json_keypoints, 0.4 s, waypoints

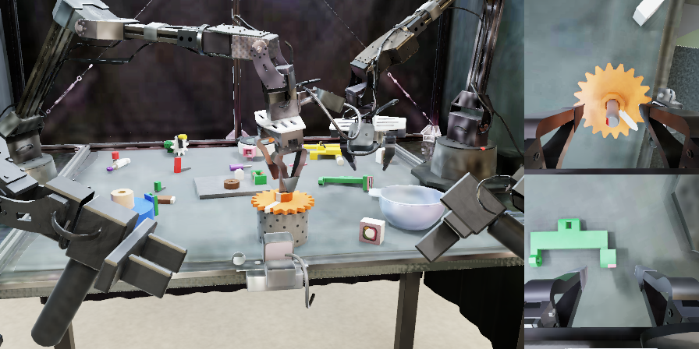R -16 -246 69, 21 -17 -96, -42 -90 6, 54. L -223 -26 106, 3 -16 -99, -99 -15 -1, 61. Camera -1022 106 369, 95 -11 -30, -12 -99 0
{"right": {"points": [-40.6, -226.1, 184.7, -0.1, -212.7, 66.6, -31.2, -279.4, 71.4]}, "left": {"points": [-226.7, -6.3, 224.8, -262.8, -31.7, 106.1, -182.8, -20.0, 106.8]}}

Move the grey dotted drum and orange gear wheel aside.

{"right": {"points": [-41.4, -226.5, 185.3, -0.7, -213.0, 67.4, -31.7, -279.2, 71.9]}, "left": {"points": [-226.4, -5.6, 227.3, -263.2, -31.5, 108.9, -183.1, -20.3, 109.2]}}
